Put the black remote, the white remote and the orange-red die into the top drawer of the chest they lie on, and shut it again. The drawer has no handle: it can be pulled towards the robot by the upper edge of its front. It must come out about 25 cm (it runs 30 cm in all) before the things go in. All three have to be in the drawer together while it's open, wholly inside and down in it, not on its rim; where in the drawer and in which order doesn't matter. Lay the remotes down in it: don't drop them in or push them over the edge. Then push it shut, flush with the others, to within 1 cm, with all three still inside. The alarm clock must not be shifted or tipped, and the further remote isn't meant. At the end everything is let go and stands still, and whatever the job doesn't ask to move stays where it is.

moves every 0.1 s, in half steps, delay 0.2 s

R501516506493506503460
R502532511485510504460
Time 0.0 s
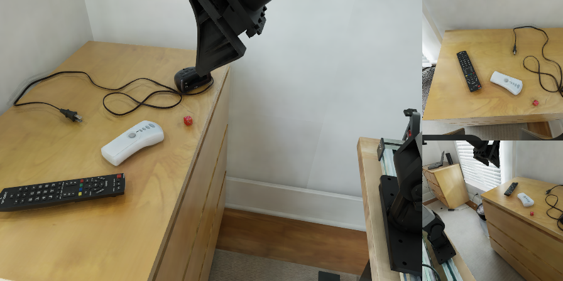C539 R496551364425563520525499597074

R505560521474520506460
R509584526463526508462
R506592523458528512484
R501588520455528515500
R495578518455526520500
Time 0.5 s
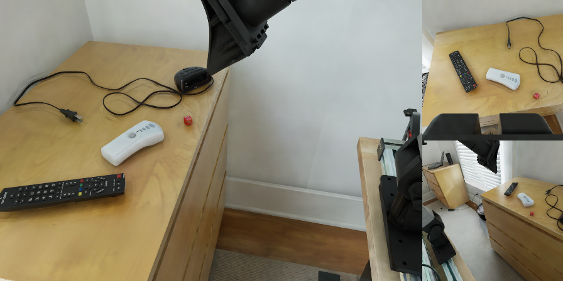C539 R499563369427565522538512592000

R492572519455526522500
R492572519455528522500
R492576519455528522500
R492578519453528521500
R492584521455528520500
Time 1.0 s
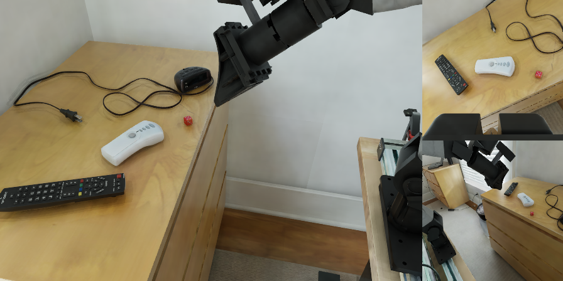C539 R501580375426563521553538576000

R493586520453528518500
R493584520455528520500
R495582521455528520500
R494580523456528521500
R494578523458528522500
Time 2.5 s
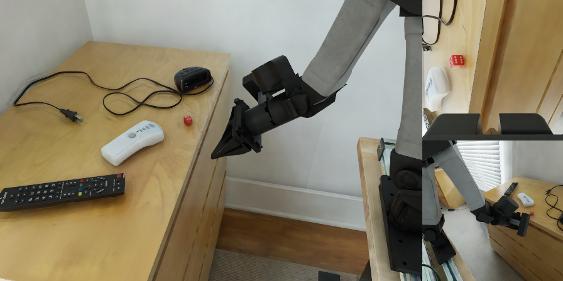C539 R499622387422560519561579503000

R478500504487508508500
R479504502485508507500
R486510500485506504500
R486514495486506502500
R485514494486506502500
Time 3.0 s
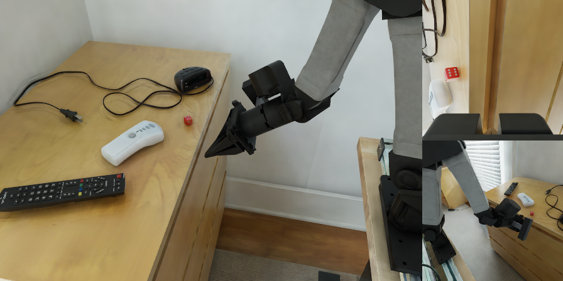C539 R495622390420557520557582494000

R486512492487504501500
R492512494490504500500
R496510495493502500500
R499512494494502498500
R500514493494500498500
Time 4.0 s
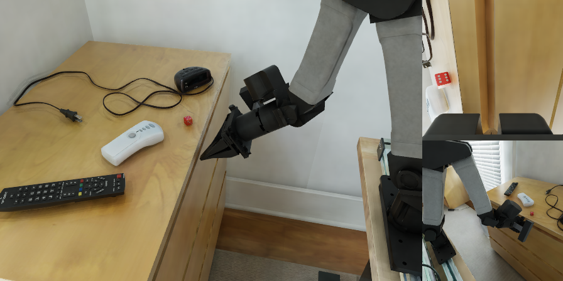C539 R493624389420557519556582487000

hold
R497500498
R496500499
R490496500
R486494502
R486496502
R486500502
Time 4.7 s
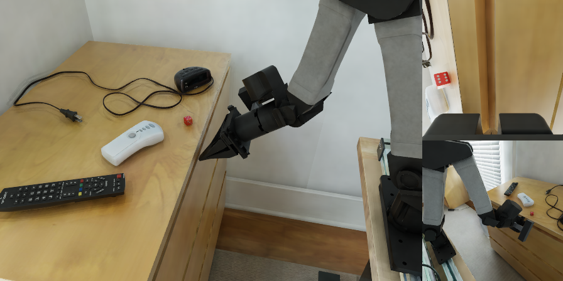C539 R492623389420557519555582487000

R489508502
R488508504
R489510505
R493514507
R497518508
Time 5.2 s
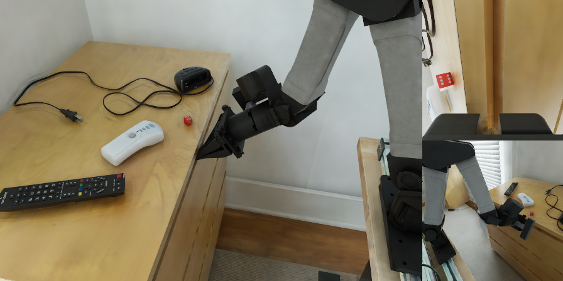C539 R489624389419557517555582487000

R499522509
R503520507
R505520506
R509520504501504496500
R516522501500504493500
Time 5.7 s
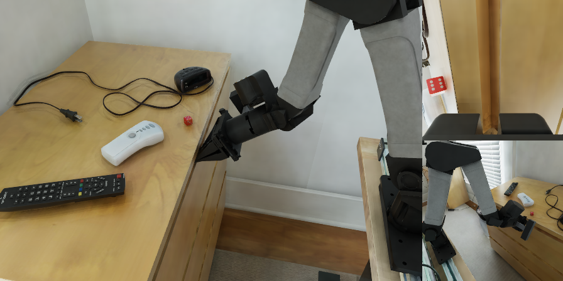C539 R488626390418555517554583488000

R522524500500504493500
R526524498500504493500
R528524498500504493500
R526524494499504492500
R526524494497504490500
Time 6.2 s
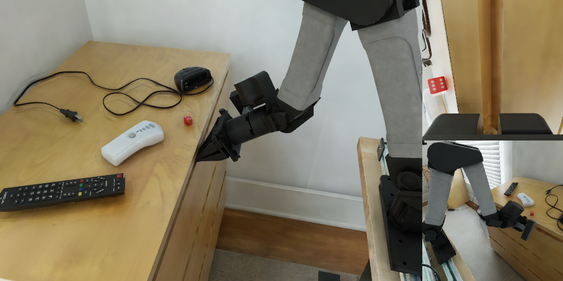C539 R488626390418554517553584488000

R525524496498504489500
R525524496498504489500
R524524497497504490500
R524524497498504489500
R522524496497504490500
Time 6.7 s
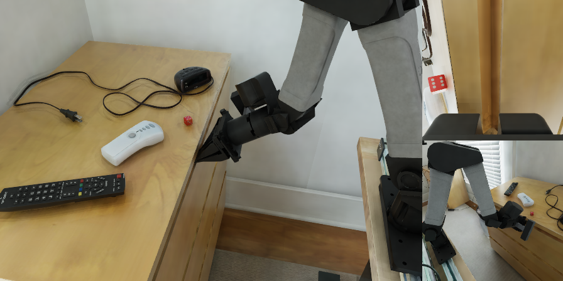C539 R488626389417553518552585489000

R522524496495504489500
R521522495495502489500
R518522495495502489500
R516522494495502489500
R516522494495502489500
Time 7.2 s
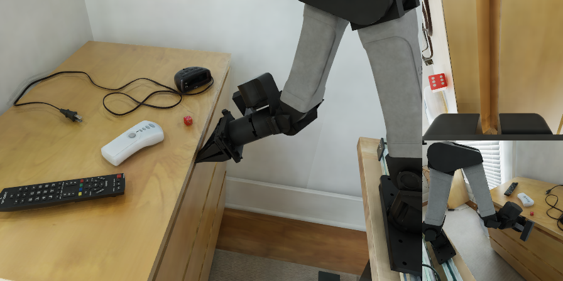C539 R489626389417553518552585489000

R516522494495502489500
R513520495497502490500
R513520495497502490500
R512520496497502490500
R512520496497502490500
R512520496497502490500
R512520496497502490500
R512520496497502490500
R512520496497502490500
R512520496497502490500
R512520496497502490500
R521530495497502490500
R527540492497502490500
R536544491496502485500
R541548490493502478500
R549552486490502469500
R557554484488502458500
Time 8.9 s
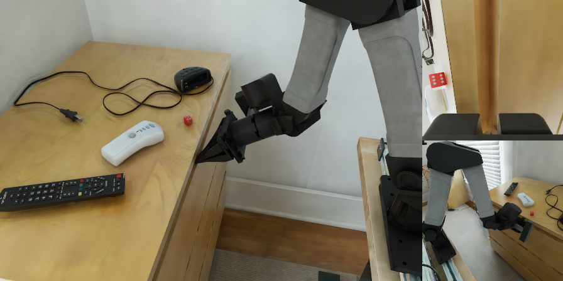C539 R490626389417552518551585490000

R569556482488504450500
R575556479487504445500
R584556478486504444500
R586554477487504442500
R588548479485506441500
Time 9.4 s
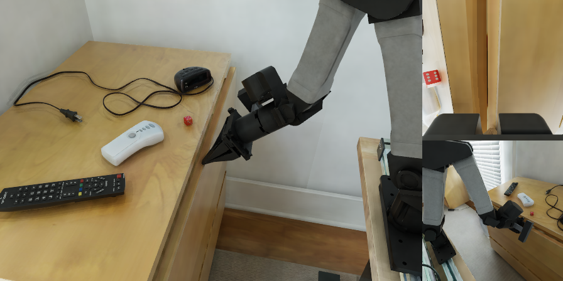C539 R496626388425564515563577488000

R588542479486506439500
R581532478488506443500
R573520480489506449500
R559506485492506453540
R542492488493504458540
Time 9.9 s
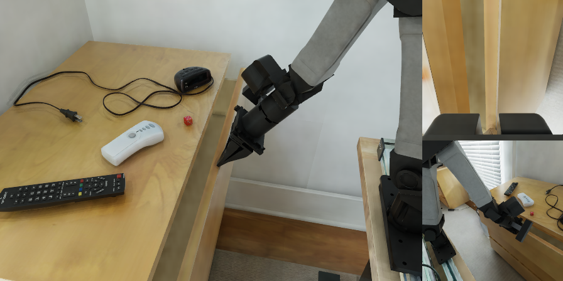C539 R504626386441580512578560484000

R517472493495502469540
R469432520506500492525
R441424539515498510507
R433432541518498520500
R439450535517500524500
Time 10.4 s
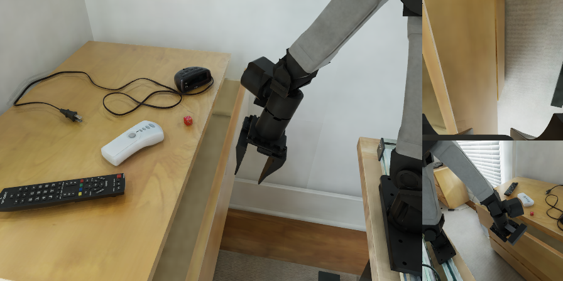C539 R517627381470595503593530477055

R441458532517500524500
R434456535518498527500
R433456536518498530500
R435458537518500527500
R442462538516500526500
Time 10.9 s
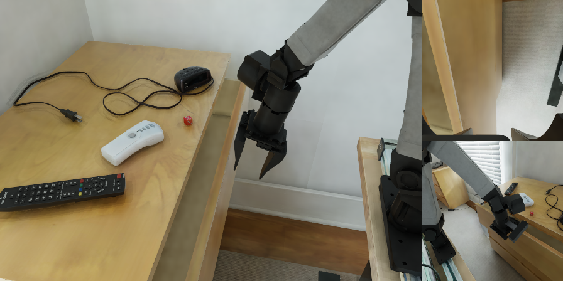C539 R517625381471596503593529478054

R453474528512502521500
R470486518507502515500
R484496509503500507500
R495500504
hold
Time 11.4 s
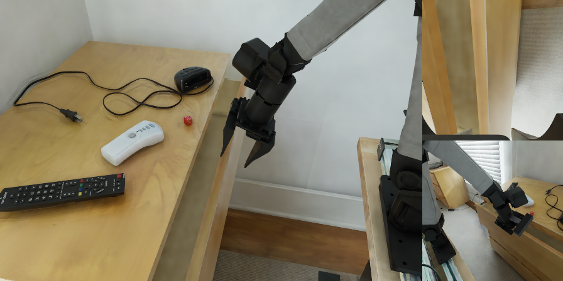C539 R510620385461592510589540480054

hold
R503504500
R503504500
R503504500
R503504500
R504506498
R504506498
R505506496
R487522501497500493500
R471538504496500488500
R475552504495500479500
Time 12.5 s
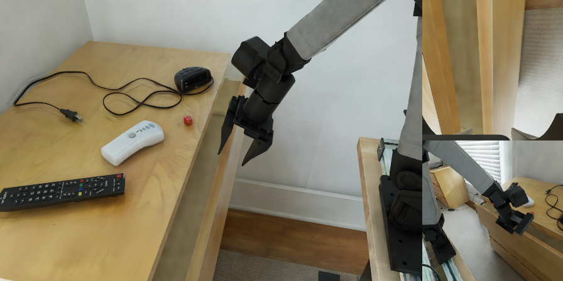C539 R509621386460591510589541480054

R490556503496504475500
R513548502497506473500
R527544499496506471500
R527530497498504472487
R523520499498504472487
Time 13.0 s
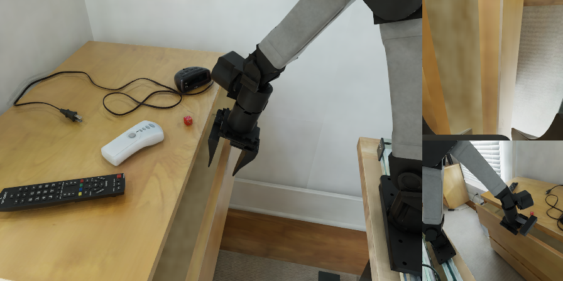C539 R505630386472596505594529480054

R524510497497504476486
R537508492497504476494
R559510485497504481500
R580510480498504482500
R603510472498502486500
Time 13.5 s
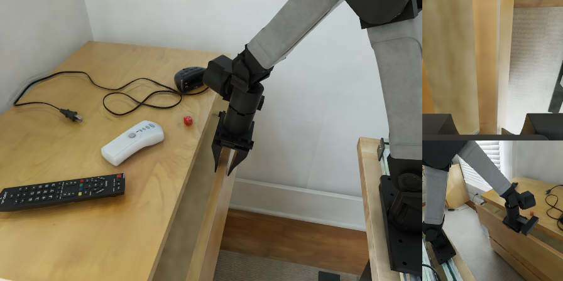C539 R505631386480598504596521480032

R628508467495502482500
R626508466493500478500
R636510463491498474500
R636510463494498477500
R636510463495498479500
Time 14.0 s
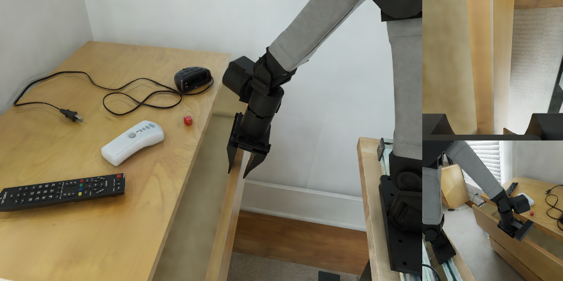C539 R516631384477597506595524479031

R641510462497498481500
R638510463495498479500
R630510464497498481500
R609510469497496481500
R594510473498496482500
